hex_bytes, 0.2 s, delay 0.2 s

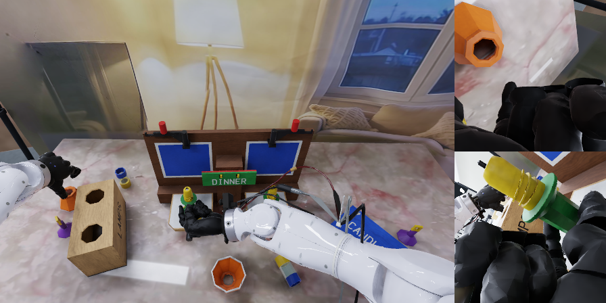R -109 621 401, -36 40 84, 92 5 38, 25, tips -14 -130 180, -12 -169 182, -18 -134 104, -4 -136 98, 14 -135 95. L -521 624 486, 0 100 0, -9 0 100, 59, tips -11 114 200, -5 191 190, 1 131 108, 14 131 99, 30 132 94. Camera 723, 0 70 71, 100 0 0

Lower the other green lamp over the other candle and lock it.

7FD7EB8006A98068A6FFF80080080080880C7F98008008008008008008008008008008008008008008005B7800800800800800800800800800800800800800800800
